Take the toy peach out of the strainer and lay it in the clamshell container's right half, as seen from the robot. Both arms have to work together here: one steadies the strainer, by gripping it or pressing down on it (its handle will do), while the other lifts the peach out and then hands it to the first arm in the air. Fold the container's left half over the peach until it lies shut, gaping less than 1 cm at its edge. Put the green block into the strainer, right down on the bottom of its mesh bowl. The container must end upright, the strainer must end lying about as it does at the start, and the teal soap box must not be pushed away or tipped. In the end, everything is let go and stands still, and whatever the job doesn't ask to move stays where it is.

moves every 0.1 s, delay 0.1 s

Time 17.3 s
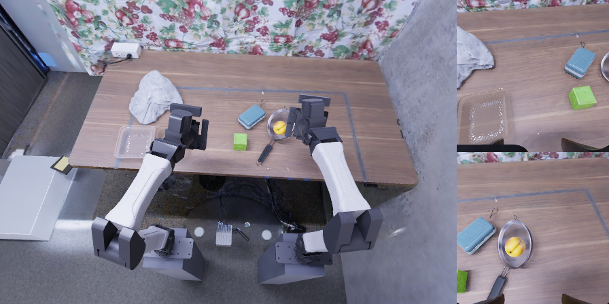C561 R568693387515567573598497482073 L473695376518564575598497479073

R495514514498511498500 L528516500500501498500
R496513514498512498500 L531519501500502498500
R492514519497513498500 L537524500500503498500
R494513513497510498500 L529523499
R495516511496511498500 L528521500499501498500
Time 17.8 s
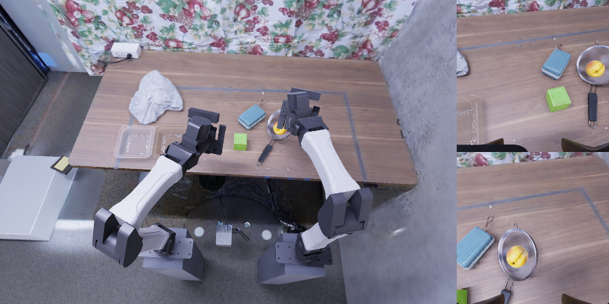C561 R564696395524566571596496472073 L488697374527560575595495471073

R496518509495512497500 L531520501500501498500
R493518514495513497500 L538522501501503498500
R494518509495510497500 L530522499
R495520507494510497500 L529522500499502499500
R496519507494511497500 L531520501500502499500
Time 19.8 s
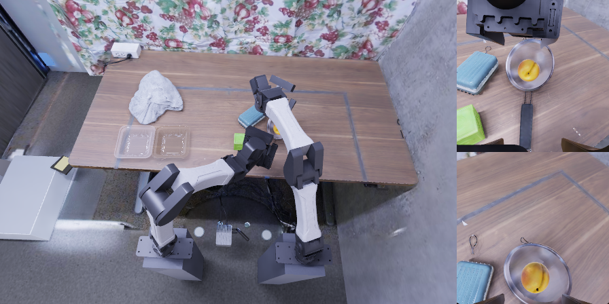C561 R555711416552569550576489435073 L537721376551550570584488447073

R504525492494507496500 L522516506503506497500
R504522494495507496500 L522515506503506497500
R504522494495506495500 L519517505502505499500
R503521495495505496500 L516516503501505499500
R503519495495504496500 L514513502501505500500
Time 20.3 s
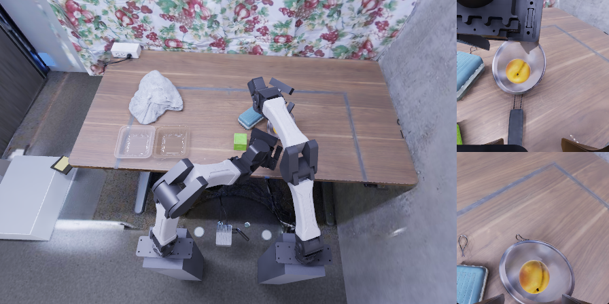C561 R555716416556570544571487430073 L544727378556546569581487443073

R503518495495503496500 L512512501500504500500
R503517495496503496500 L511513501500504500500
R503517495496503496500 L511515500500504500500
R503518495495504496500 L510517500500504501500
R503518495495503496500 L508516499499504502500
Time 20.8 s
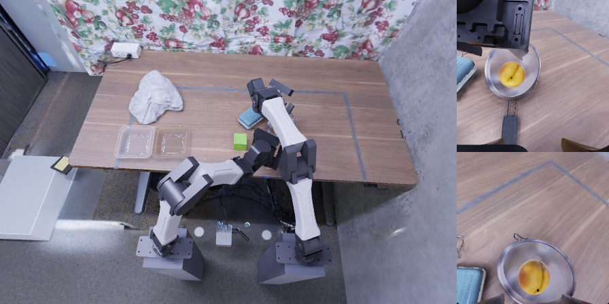C561 R556718416558570542569487428073 L547728380558544568580486441073

R502517495495502496500 L506512498499503502500
R503515493495501496500 L505510498499503501500
R503514493495501496500 L504510498
R503514493495501496500 L503511497
R503514493495501496500 L503511497
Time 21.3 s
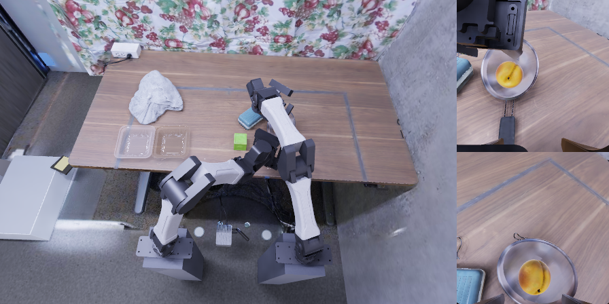C561 R556719416558570541568486428073 L548729380559543568579486440073

R502513494496501496500 L502510497
R501511495497501497500 L501507498
R501507497 L501503499
R501503498
hold
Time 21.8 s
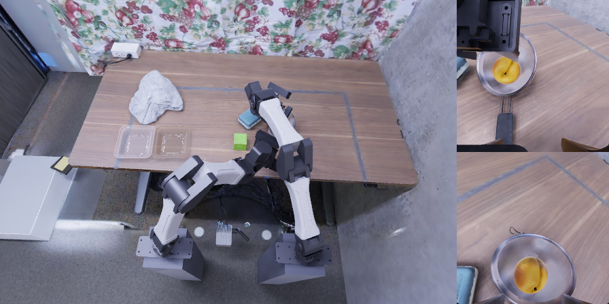C561 R556722415561569538566481428073 L549732379560545566578487439073

hold
hold
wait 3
R500507501498500501500 L496508500500499500500
R499513502497500501500 L492516500
R501521504495500501500 L491522500
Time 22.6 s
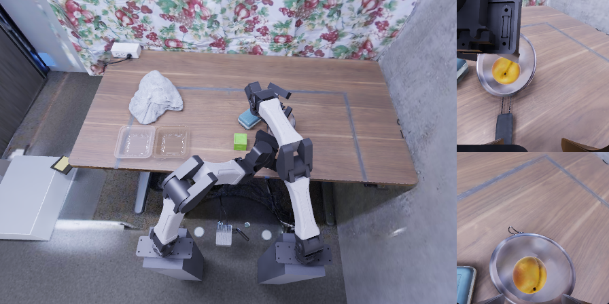C561 R556723414562569538566480428073 L549732380560544566578486438073

R502524506495499501500 L490527498
R504520508496499502500 L491525496
R508514510497499503500 L492520496
R506507510499499503500 L494511497
R505505512500499504500 L495506498
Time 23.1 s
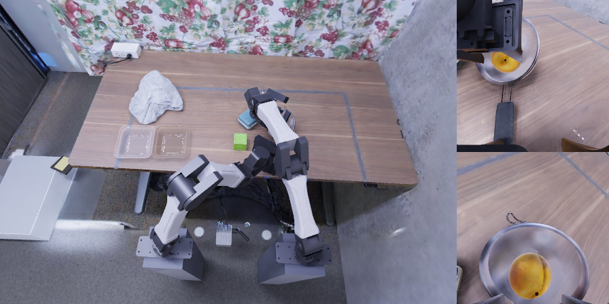C561 R559733414564570531565473429073 L548739379560545566578487438073

R503504512501498504500 L495505498
R502504512501498504500 L494506498
R500503510501498504500 L493507498
R501505509500498504500 L493508498
R501507509499498504500 L494507497
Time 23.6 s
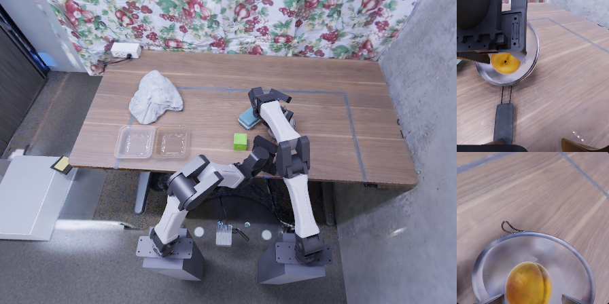C561 R561735416564571531565473429073 L548739379561543567577486438073

R501507509499498504500 L495505498
R502507510500498504500 L496505498
R501504509500498504500 L496505498
R499501509501498504500 L496505498498499502500
R498500507501498504500 L496505498
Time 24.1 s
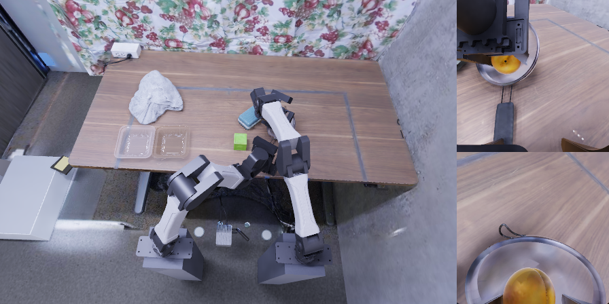C561 R563738417564571529565471430073 L548739379561543567577486438073

R497500507501498504500 L496505498
R496499507501499504500 L496505498
R497499506501499504500 L496505498
R498499505501499503500 L497505498
R499499502 L497505498
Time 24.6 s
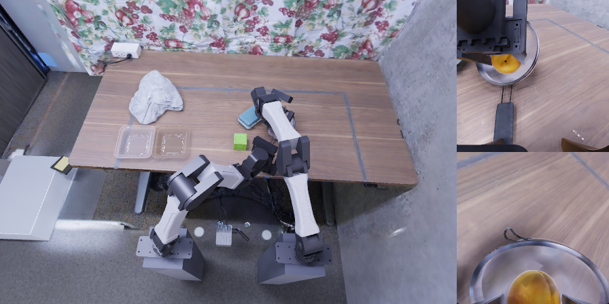C561 R563738418562573530566473430073 L548739379561543567577486438073

R499498501 L497505498
R499498501 L497505498
R499498501 L497505498
R499497501 L497504498
R500498501 L497504498
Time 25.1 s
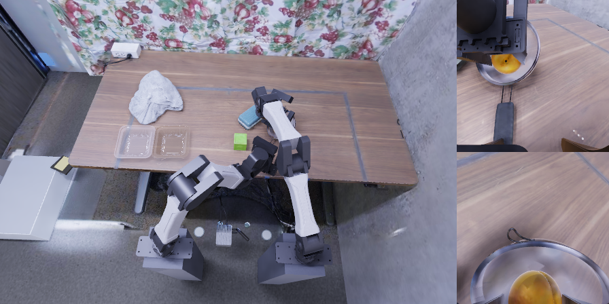C561 R563738418561574530567474430073 L548739379561543567577486438073

R500497501 L498504498
R500498501 L498504499
R500498501 L498504499
R500498500 L499504499
R500498500 L499504499
R500498500 L499504499
R500498500 L499504499
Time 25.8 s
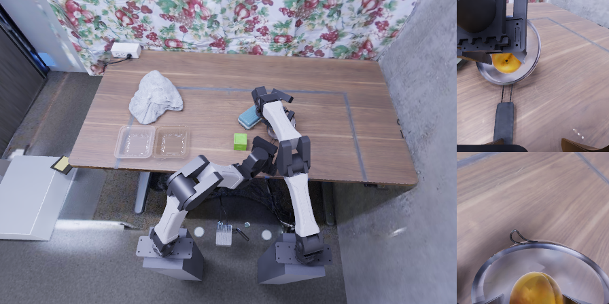C561 R563738419561573531567474430073 L547739378561543567577486438073

R500498500 L499504499
R500498500 L498504499
R500498500 L499504499
R500498500 L499504499
R501498500 L499504499
R501498500 L499504499
R501498500500500500476 L499504499
R500498499500500500476 L499504499
R500499499500500500488 L498504499
R500499499500500500494 L499504499
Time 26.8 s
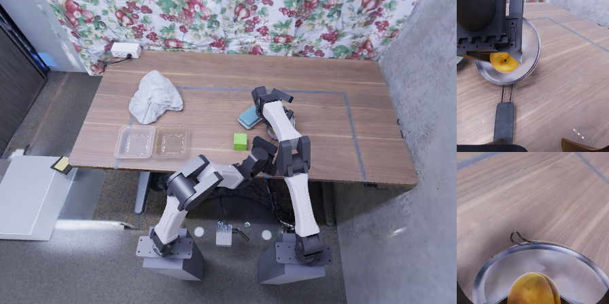C561 R563738419560573531567474430056 L547739378561543567577486438073

R501499499500500500494 L499504499
R501499499500500500494 L499504499
R500499499500500500504 L499504499
L499504499
R497489497501500500500 L498504499
R494478496503500500500 L499504499
R492464494505500500500 L499504499
R491452494507500500500 L499504499
R490453495508500500500 L499504499
R489451497510500500500 L499504499
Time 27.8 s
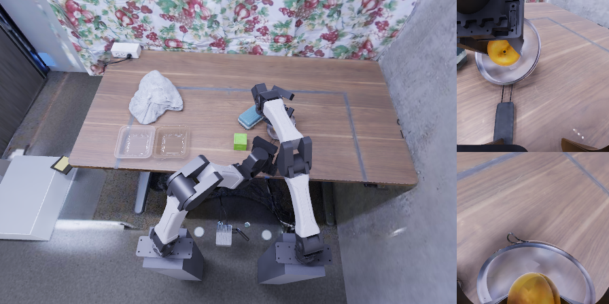C561 R561730417560573533567477430056 L547739378561543567577486438073

R490452497511501501500 L499504499
R491456498510501502500 L499504499
R487464498507499509500 L499504499
R483472497503496516500 L499504499
R476481495499494522500 L502497503501500500500
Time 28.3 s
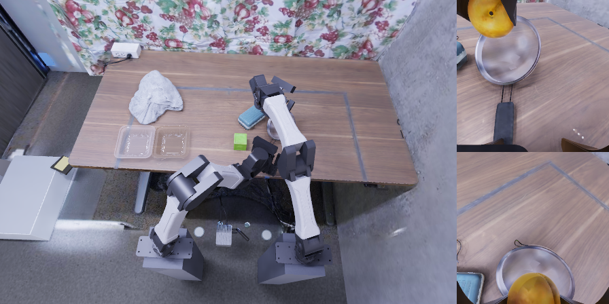C561 R557715417557571541569487429056 L547739378561543567577486438073

R469487494497492527500 L505490506502500499500
R467490493497491529500 L509480512504500497500
R466492491496491529500 L513470517506500496500
R465492491496490529500 L512456516506501491500
R462492494497490529500 L510441515506502485500
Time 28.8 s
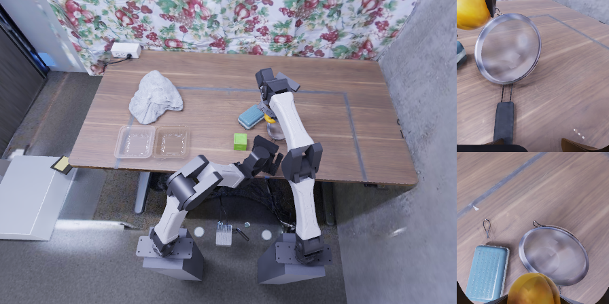C561 R547711415530585544575507435056 L547739379560546566578487439073

R470496496497492522500 L511441514507502484500
R473496497497493520500 L504431510509503479500
R475496498498494519500 L498426503510504475500
R475494498498494520500 L491422499510505473500
R482494500500496515500 L501426505512504475500
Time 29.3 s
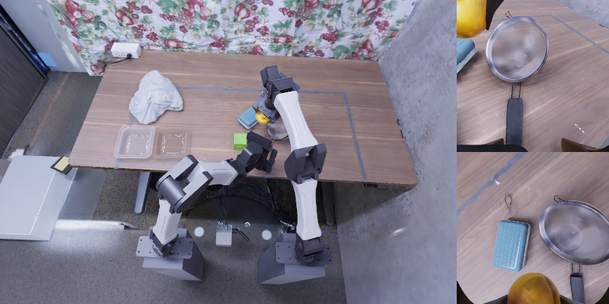C561 R538710413504591542576524440056 L540735378561548563578480440073

R487494501500497511500 L514430511514504477500
R485492500501497512500 L510430510514505475500
R481491500500496515500 L496430508513505473500
R478490499500495518500 L485423507513505470500
R483490500500496515500 L493424512515504473500
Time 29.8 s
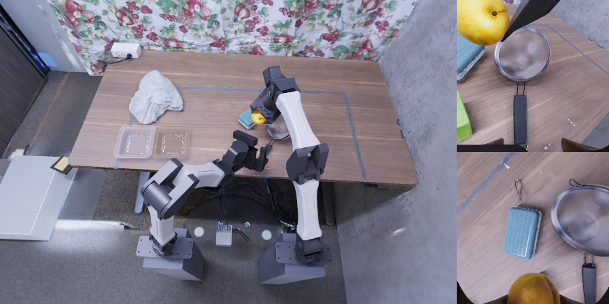C561 R533710412490591540575533443056 L532729376567542561574467441073

R488492501501498511500 L509428512517505478500
R492493502501499507500 L519437509517506482500
R488492501501498510500 L507440512516506480500
R483491500500497514500 L491438518515506476500
R479490499499496518500 L479435522515506473500
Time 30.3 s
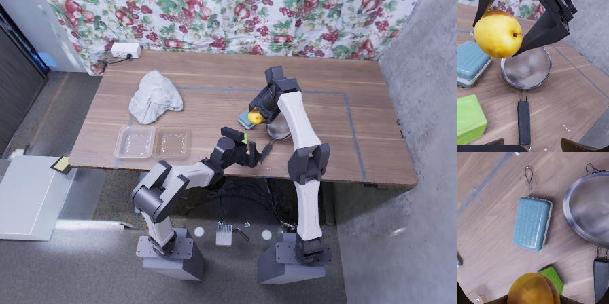C561 R529709412479590539573541445056 L527723377572534560569457441073

R483491500500497515500 L484435522516504476500
R482490499500497516500 L488433520518506476500
R480488499500496517500 L489434520519508476500
R477486499500495519500 L482437522519509475500
R482487501500496516500 L484445521518507479500
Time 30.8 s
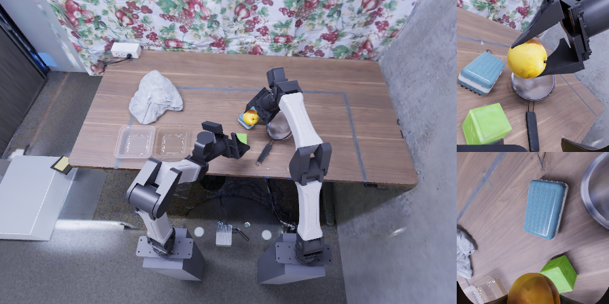C561 R523708411463586536568551447056 L515718385577521560560443444073

R482488499500496516500 L484451520517508480500
R481488498499496517500 L484451519517509480500
R479489498499495519500 L479450522518509478500
R483489499500496515500 L489445531519507481500
R489489501501498511500 L506440535521507484500
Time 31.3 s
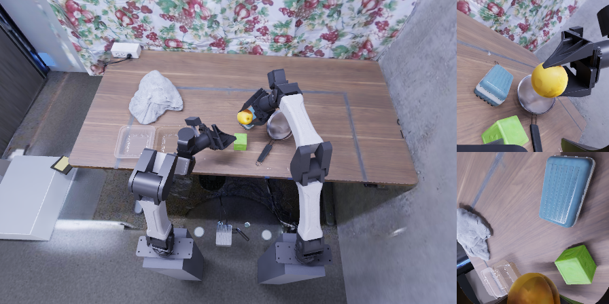C561 R517707410447579532561561449056 L503717393580508560547429447073

R493489502501499507500 L525438532522507489500
R496489502501500505500 L533444524522506493500
R497490502501500504500 L531453518519505495500
R498491502502500504500 L521462513517502496500
R498492502502500503500 L515467514515501496500
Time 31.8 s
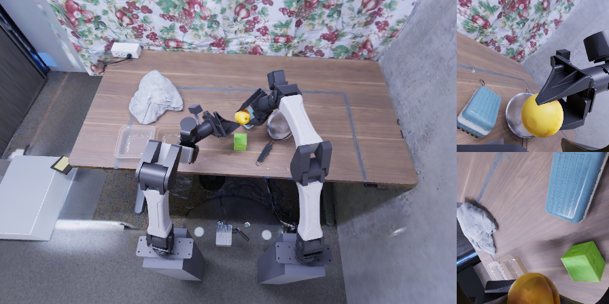C561 R515706410443576531558564450056 L510709403583497555537429441073

R499493502 L513468515514500496500
R499497501 L513466516515499496500
L515465514515500496500
L514465513515500496500
L513465514515500496500
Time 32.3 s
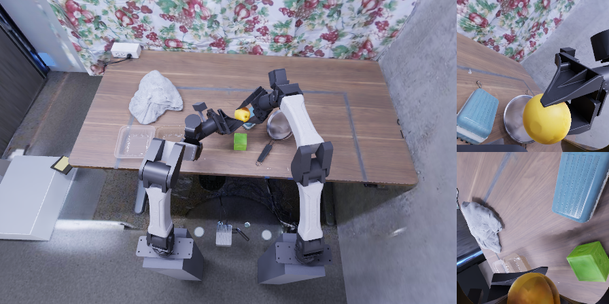C561 R514704410441574533556567451056 L513709405583498555537428441073

R500502499 L512466514515499496500
R499503498 L512465514515499496500
R500503498 L509466513516498496500
R499503497 L506465512516498496500
R499503497 L504466511516498496500
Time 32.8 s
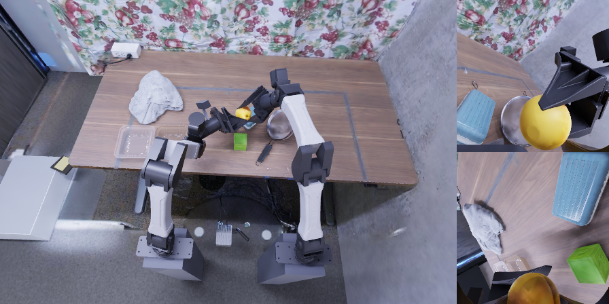C561 R515703411441573534556567451056 L516709406584498554536428441073

R499503497 L504466511516498496500
R499502497 L504466511516498496500
R499502497 L504466511516498496500
R499502497 L503466510516498496500
R499503496 L501469508515498497500
R499502497 L499476505512498497500
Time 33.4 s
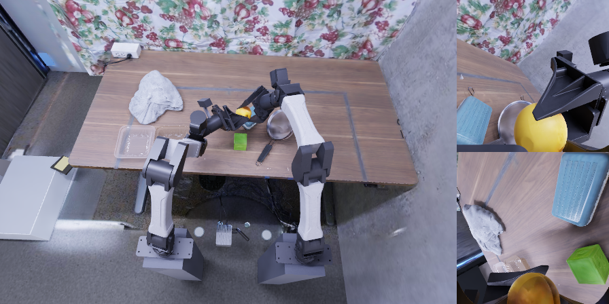C561 R515704411441574533556567451056 L518705408584494555536430438073

L500486499508500498500
R501500504 L500492496506502499500
R501499505 L501495496504502500500
R501499505 L501499496
R501499504 L502502495
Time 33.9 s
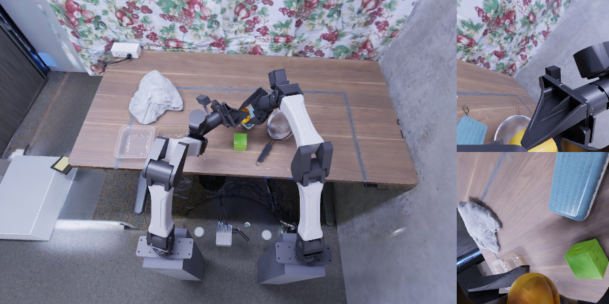C561 R515704409441575531556565449056 L518700410582487556535435433073

R501499504 L501503496
R501499504 L501503497
R500500503 L500503497
R500500502 L500503498
L500503498
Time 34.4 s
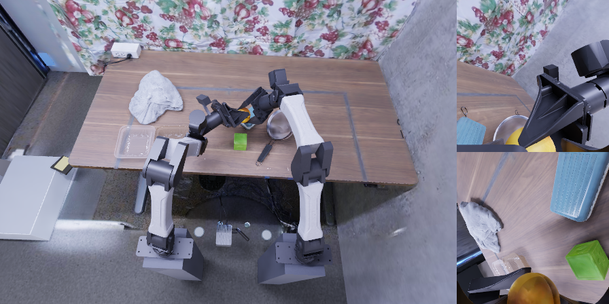C561 R514704410441574532556566450056 L518700409583487555535436432073

L500502499
hold
hold
hold
L500501500499500500476
L500501500499500500476
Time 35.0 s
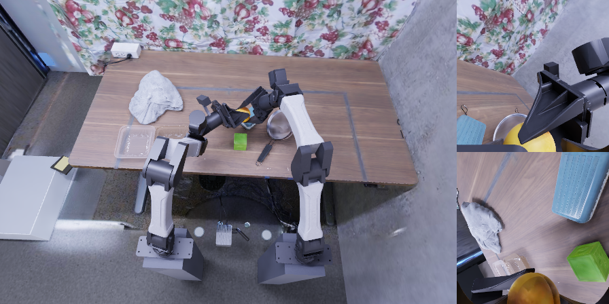C561 R514704410441574533556567451056 L518700409583487555535435432067

L501499499500501500487
R501502501 L500498499500501499493
R501502501 L500498499500500499493
R501502501 L501498499500500499493
R501502501 L501498499
R501502501 L500498499
hold
R501502501
R501502501
hold
L500498500
L500498500
L500498500
L500498500
hold
L501498500
hold
L500498500
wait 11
R500500501500500500519
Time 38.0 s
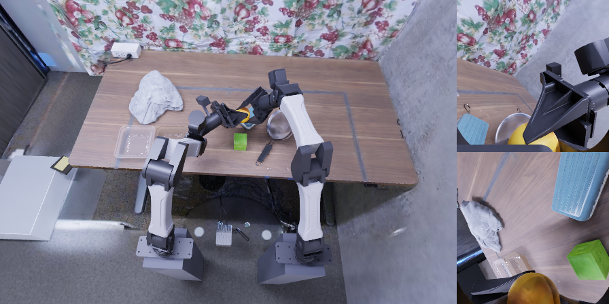C561 R514704410440574532556567451056 L517701409582488555535435433057

R500500501500500500519
R500500500500500500513
R499500497
R499499496 L500503501
R499499496 L500503501
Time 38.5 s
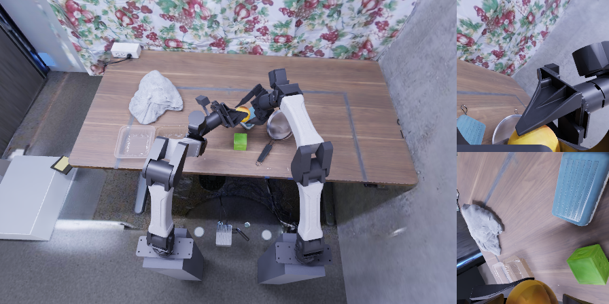C561 R515704411442574534556567451075 L517700409582486555534434433057

R498499496 L500503501
R499499496 L500503501
R501496495 L488503492
R503492494 L475504483
R504491495 L475503482
R506491491501499499500 L466499487501499504490
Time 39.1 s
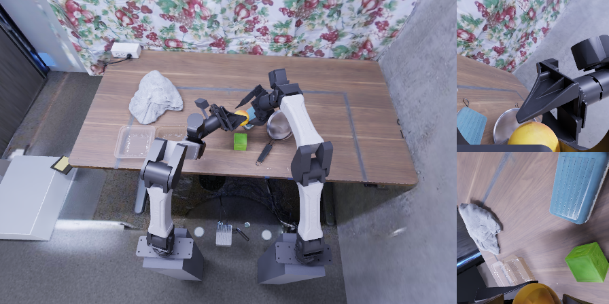C561 R515704410442575533557566450075 L515702405583489555535433434057

R507490487503498496500 L461496491500498507490
R507490484504497495500 L463498490499499508490
R505492479507496490500 L460503492497498511490
R504493477510496487500 L460512493493498514504
R502495477512496485500 L460518493491498515500
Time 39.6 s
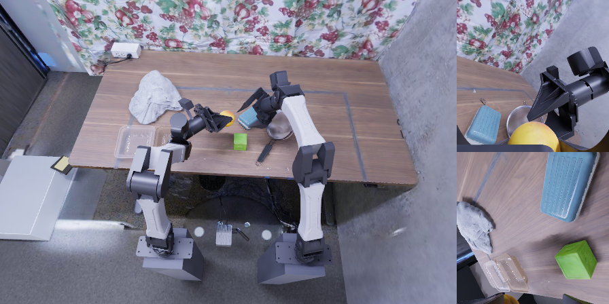C561 R518706407445578531561562451075 L500698402581494558542438434056

R498497478514495484500 L458520493489497516500
R498500482516494483500 L457522492489497516490
R501501485515495484500 L459521492489497515490
R502501487516495483500 L458518493489497515504
R503501487516496483500 L456514494490497516500
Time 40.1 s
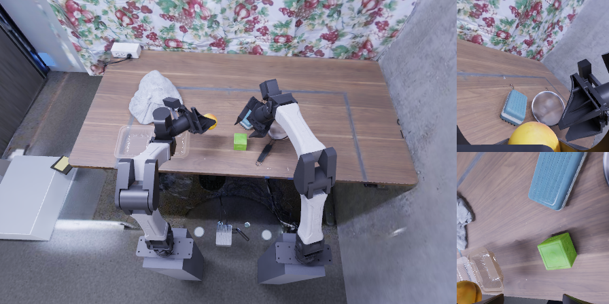C561 R516711397459585533577552462075 L483702401577514562558443442056

R503499487516496484500 L458511493491498515500
R502499487516496484500 L457511492492498515490
R502499488517495484500 L456513490491498515490
R503499490516496484500 L459513490491498515504
R503501492516496483500 L458515490490497516500
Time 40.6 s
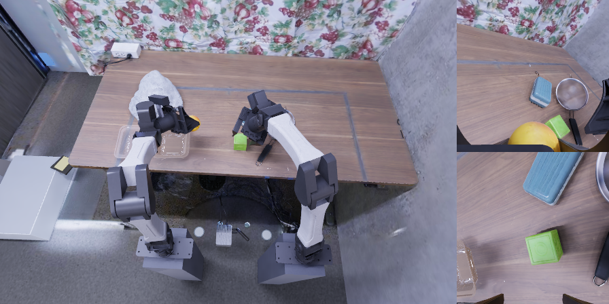C561 R515716389474588539589538474075 L466704400569532565571451449056

R504502495517495483500 L457517491490497517500
R505501498516496485500 L462518493491496515490
R505502502516496484500 L462526496491495516490
R504501507516496484500 L465534497490495516504
R504500509516496486500 L467536499490495515500
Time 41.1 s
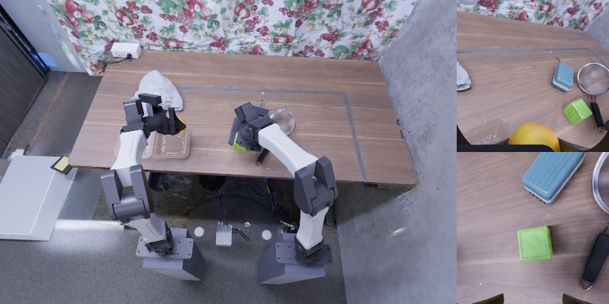C561 R515722385489588547597520485075 L453707398560548565580463453056

R504500509514497488500 L471536502491495514500
R505501510512498489500 L475533503492495512490
R505500510510499491500 L480529505494495510490
R503501509508499492500 L482525505495496508504
R502504507506499493500 L485522505495496507500
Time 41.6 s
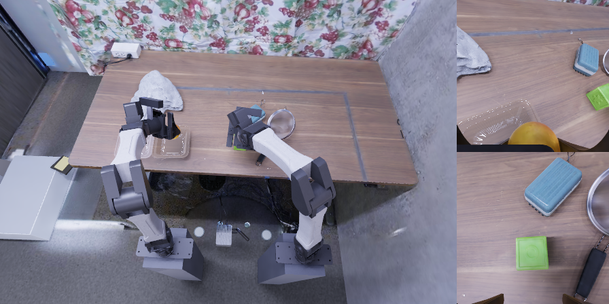C561 R516722388498583556599508492075 L446716398550560563587472458056

R502506505505499494500 L487521505495497506500
R501506504504499494500 L488520505496497505500
R501505503505499495500 L488519505496497505490
R501506503504498495500 L488519505496497505490
R501506502504499496500 L490517505496497504504
